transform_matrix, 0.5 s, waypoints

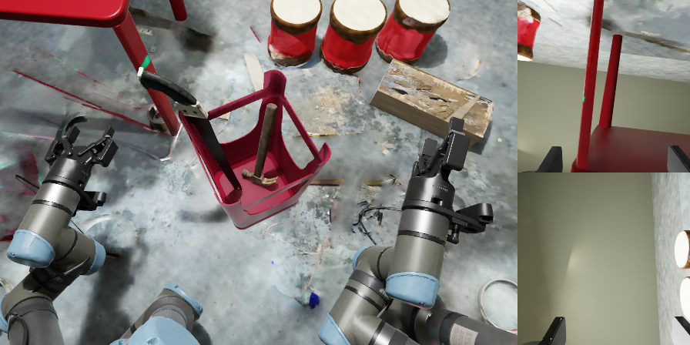R 445 -355 536, 94 -35 6, 6 -2 -100, 88. L 524 383 398, 97 -10 -22, 7 99 -16, 87. Camera 150 -4 1080, 36 0 -93, 0 -100 0
right matrix: -0.349 0.056 0.935 0.445 -0.937 -0.017 -0.349 -0.355 -0.003 -0.998 0.058 0.536; gripper: 0.088
left matrix: -0.235 0.069 0.970 0.524 -0.138 0.985 -0.104 0.383 -0.962 -0.158 -0.222 0.398; gripper: 0.087

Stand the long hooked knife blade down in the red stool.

right matrix: -0.351 0.056 0.935 0.445 -0.936 -0.018 -0.350 -0.355 -0.003 -0.998 0.058 0.536
left matrix: -0.627 -0.168 0.760 0.511 -0.103 0.986 0.132 0.596 -0.772 0.004 -0.636 0.227
